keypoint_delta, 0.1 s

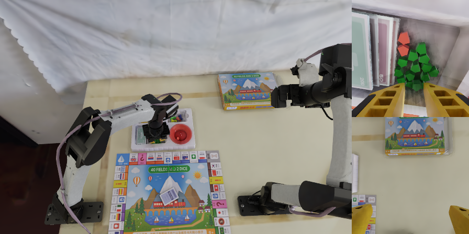R 369 554 399, -2 88 47, 100 1 4, 94. L -79 844 393, -3 100 -4, 97 4 25, 21. Camera 874, 0 86 51, 100 0 0

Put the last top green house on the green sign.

R500500500 L501503501500500501500500502
